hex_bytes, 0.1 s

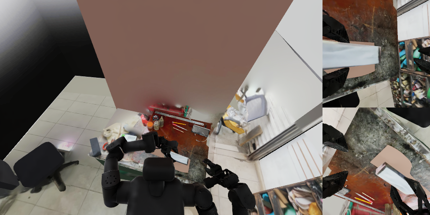R 341 1035 322, -25 78 58, -31 -63 71, 47. L 145 1096 392, 60 77 -23, -35 0 -94, 58. Camera 1156, 2 77 64, 100 -2 0

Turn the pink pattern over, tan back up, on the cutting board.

8008008008008008007D28067FA816800800800D2B
